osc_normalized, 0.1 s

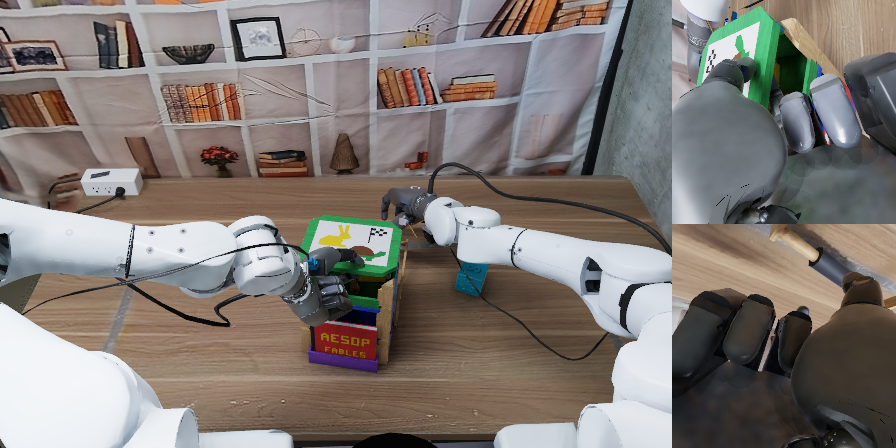R 733 -87 94, 14 23 -96, -97 22 -9, 44, tips -64 -137 233, -62 -192 232, -28 -136 138, -7 -141 132, 7 -152 120. L 466 -7 260, 42 -90 -13, -15 7 -99, 7, tips -58 159 216, -59 176 217, -32 148 126, -15 158 120, 5 162 111. Camera -182 47 963, 73 -2 -68, -4 -100 -1

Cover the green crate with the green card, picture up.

[0.000, 0.000, 0.000, 0.000, 0.000, 0.000, 0.04, 0.000, 0.000, 0.000, 0.000, 0.000, 0.000, 0.000, 0.000, 0.000, 0.000, 0.000, 0.000, 0.000, 0.000, 0.000, 0.004, 0.000, -0.015, -0.001, -0.003, 0.003, 1.00, 0.000, 0.000, 0.000, 0.000, 0.000, 0.000, 0.000, 0.000, 0.000, 0.000, 0.000, 0.000, 0.000, 0.000, 0.000]
